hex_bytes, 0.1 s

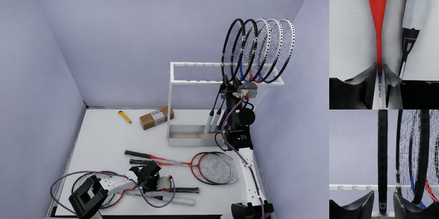R 268 514 576, 1 -52 85, 100 1 0, 29. L -44 1109 313, 46 89 -1, -2 0 -100, 13. Camera 1129, 1 78 62, 100 -2 0

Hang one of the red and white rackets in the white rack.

800800800800800800B18800800800800800800FFF
